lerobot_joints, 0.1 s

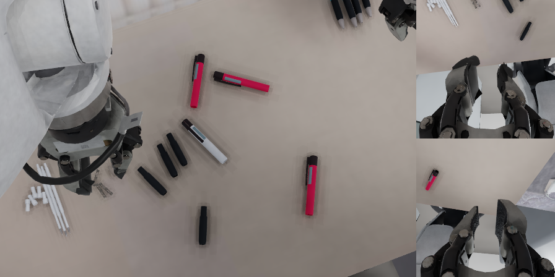R joints 9 -69 -19 -67 17 31 80, 458 -132 167, -15 -2 -99, 24 -97 -1, 22. L joints -11 -48 21 -84 -17 26 -77, 417 248 178, -16 3 -99, -19 -98 1, 22. Camera 235 197 745, 29 -11 -95, -35 -94 0
{"right_j1.pos": 8.9, "right_j2.pos": -69.0, "right_j3.pos": -18.8, "right_j4.pos": -67.2, "right_j5.pos": 16.8, "right_j6.pos": 31.0, "right_j7.pos": 80.3, "right_grip.pos": 18, "left_j1.pos": -11.1, "left_j2.pos": -48.1, "left_j3.pos": 20.8, "left_j4.pos": -84.2, "left_j5.pos": -16.9, "left_j6.pos": 26.5, "left_j7.pos": -76.7, "left_grip.pos": 18}

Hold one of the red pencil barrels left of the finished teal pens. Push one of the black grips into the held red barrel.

{"right_j1.pos": 8.7, "right_j2.pos": -73.1, "right_j3.pos": -22.2, "right_j4.pos": -64.2, "right_j5.pos": 20.6, "right_j6.pos": 28.8, "right_j7.pos": 76.2, "right_grip.pos": 18, "left_j1.pos": -9.3, "left_j2.pos": -47.9, "left_j3.pos": 21.2, "left_j4.pos": -87.8, "left_j5.pos": -16.6, "left_j6.pos": 28.9, "left_j7.pos": -73.7, "left_grip.pos": 18}
